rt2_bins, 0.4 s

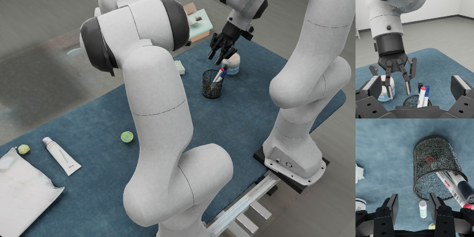R 440 -339 147, 10 56 -82, -98 18 0, 38. L 467 -197 302, -47 -82 -32, -87 50 0, 85. Camera -274 504 963, 51 -45 -74, -66 -75 0

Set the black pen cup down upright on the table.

0 126 119 145 128 127 127 1 128 128 128 128 128 128 0
